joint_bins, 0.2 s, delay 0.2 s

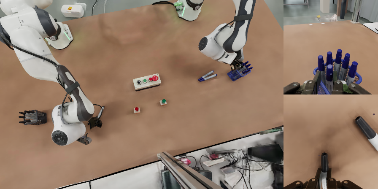R joints 17 55 -11 -72 25 109 34, 658 -348 15, -28 20 -94, -58 -82 0, 13. L joints -26 21 16 -131 84 125 -150, 560 632 118, 34 82 -47, 93 -35 5, 25. Camera 827 -93 951, -26 7 -96, 24 97 0

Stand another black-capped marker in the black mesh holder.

129 119 126 126 127 121 129 0 125 115 122 123 117 123 149 73
